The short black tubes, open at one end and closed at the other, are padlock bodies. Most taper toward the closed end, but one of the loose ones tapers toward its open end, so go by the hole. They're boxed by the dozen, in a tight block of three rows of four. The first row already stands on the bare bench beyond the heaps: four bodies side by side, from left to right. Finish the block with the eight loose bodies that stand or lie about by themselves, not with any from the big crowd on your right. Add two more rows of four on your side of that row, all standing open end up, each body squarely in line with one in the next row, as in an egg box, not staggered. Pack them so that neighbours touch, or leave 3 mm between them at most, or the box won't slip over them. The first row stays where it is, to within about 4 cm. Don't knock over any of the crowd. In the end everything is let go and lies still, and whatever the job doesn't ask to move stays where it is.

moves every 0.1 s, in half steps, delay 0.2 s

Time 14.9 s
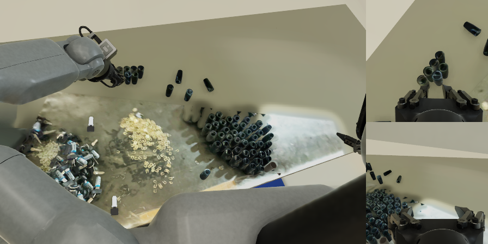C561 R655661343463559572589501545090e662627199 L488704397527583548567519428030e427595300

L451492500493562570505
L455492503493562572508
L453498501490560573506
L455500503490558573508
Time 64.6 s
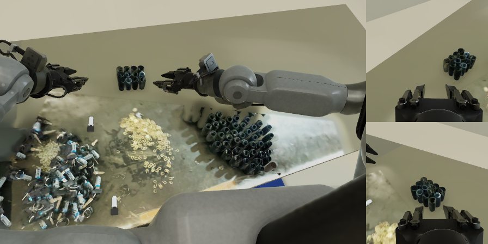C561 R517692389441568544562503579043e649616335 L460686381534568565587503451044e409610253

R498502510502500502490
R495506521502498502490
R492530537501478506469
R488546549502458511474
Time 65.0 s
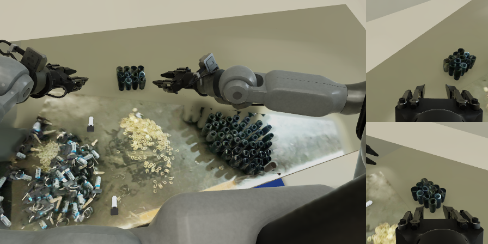C561 R517692390440567544561503579038e649617335 L460686381534568565587503451044e409610253

R504562561506448503483
R509546544505466497495
R501546543505456495500
R485544532506436489500
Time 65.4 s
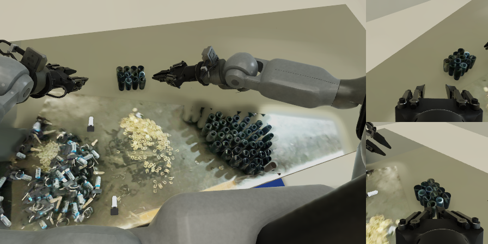C561 R514699397426563525535504594011e645617337 L460686381534568565587503451044e409610253

R498558550508434477500
R484546540505448479500
R477544529503462480500
R478536513502480486500
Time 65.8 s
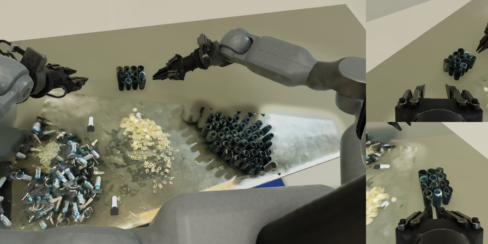C561 R514709402428569495493500600010e628617344 L460686381534568565587503451044e409610253

R479528505501492494500
R488516498
R498510502
hold
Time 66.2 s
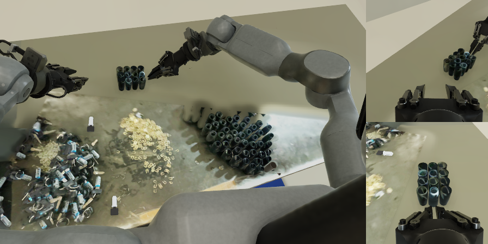C561 R511714404434574486480500598010e612620348 L460686381534568565587503451044e409610253

hold
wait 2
R492506497
R486510498
R486508498
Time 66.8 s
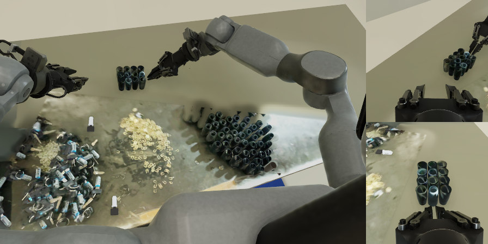C561 R510715404435574486479500598010e610621348 L460686381534568565587503451044e409610253

R492504499
R496500501
R496500501
hold
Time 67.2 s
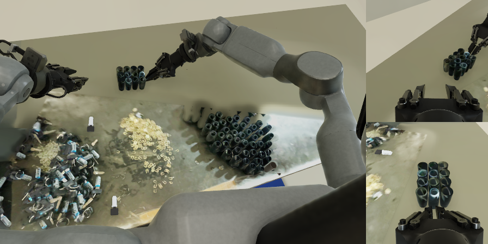C561 R508716404435574486479501598010e609621348 L460686381534568565587503451044e409610253

hold
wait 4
R510488502
R520478503
R541448511500502498514
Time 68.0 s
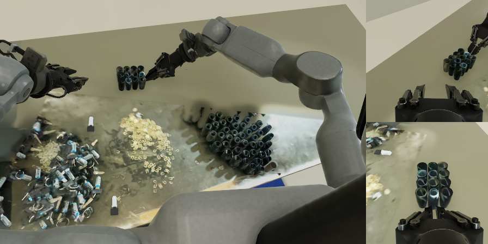C561 R508716404435574486479501598010e609621348 L460686381534568565587503451044e409610253

R556424515500502498514
R556416517502500500530
R552426516502500502523
R535448508500500502514
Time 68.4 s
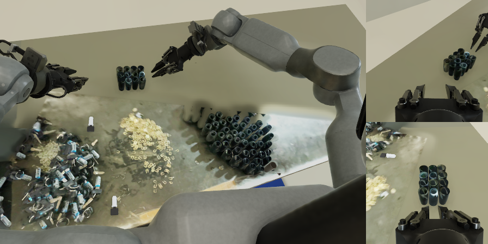C561 R515706405436575486480501598025e615615347 L460686381534568565587503451044e409610253

R523466506
R510482502
R504492501
R500496500
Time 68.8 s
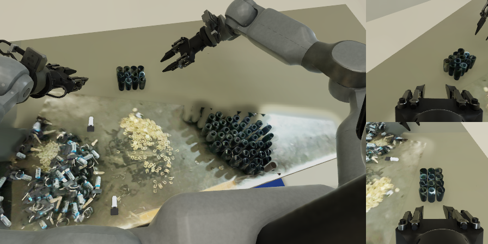C561 R522697407435575486480500598043e621609347 L460686381534568565587503451044e409610253

R500496500
R500496500
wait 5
R496506497500500500494
R492512497500500500494
R481532495500500500489
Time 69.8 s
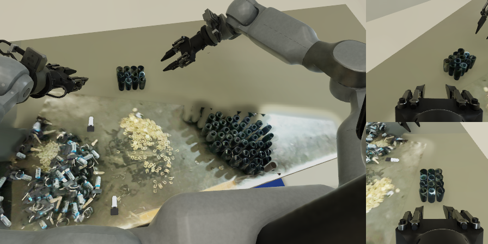C561 R522697407435575486480501598042e621609347 L460686381534568565587503451044e409610253

R471548491500500500492
R459564487500498498488
R457570487500498498491
R460564486498498498481
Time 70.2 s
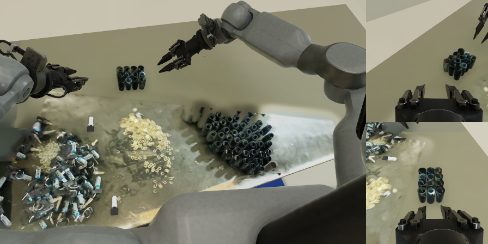C561 R518702407434574487480500598031e618612347 L460686381534568565587503451044e409610253

R466556486498500498485
R475538492500500500490
R483526491
R488518496
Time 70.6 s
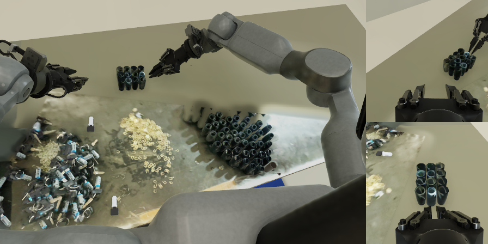C561 R511713405435575486480500598012e611619348 L460686381534568565587503451044e409610253

R486514496
R487510494
R491508494e498516498
R492506497e500516498
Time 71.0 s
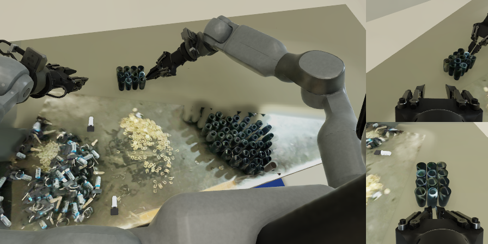C561 R509715404435574486480500598011e609621348 L460686381534568565587503451044e409610253

R493502495
hold
hold
hold
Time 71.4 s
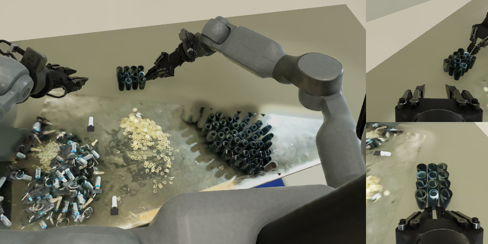C561 R507716404435574486480500598011e609622347 L460686381534568565587503451044e409610253

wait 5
R510490504
R519478505
R539448510500500500513
R554424515500500500513
R553418521502500500530
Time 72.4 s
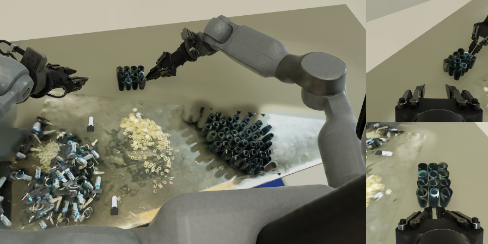C561 R510714403435575486479501598012e612621347 L460686381534568565587503451044e409610253

R548422518502502500523
R531446509500500500515
R521464507
R508484503
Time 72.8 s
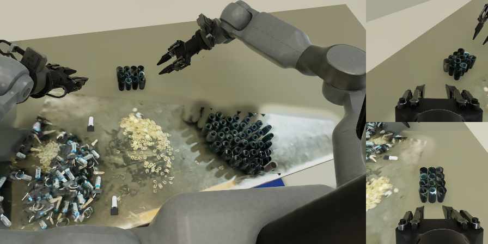C561 R520700406436575486479501598041e620613347 L460686381534568565587503451044e409610253

R503492505
R500496500
R498496500
R498496500
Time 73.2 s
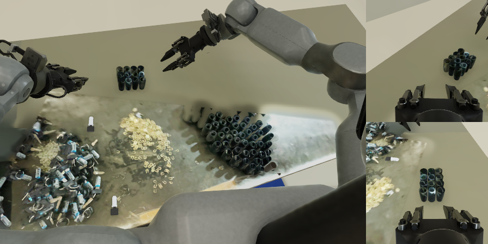C561 R521697407436575486479501598043e621611347 L460686381534568565587503451044e409610253

hold
hold
hold
hold
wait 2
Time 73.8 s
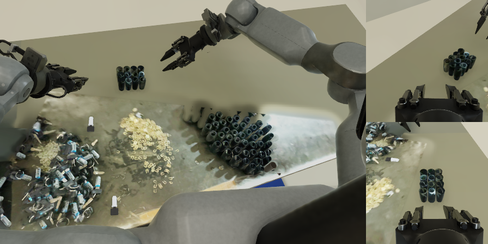C561 R521697407435575486479501598043e621611347 L460686381534568565587503451044e409610253

hold
hold
hold
hold
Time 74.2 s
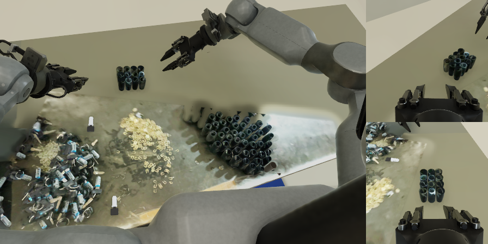C561 R521697407435575486479501598043e621611347 L460686381534568565587503451044e409610253

hold
hold
hold
hold
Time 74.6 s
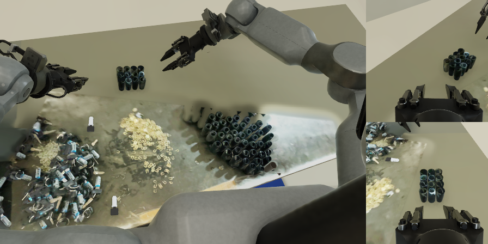C561 R521697407435575486479501598043e621611347 L460686381534568565587503451044e409610253

done
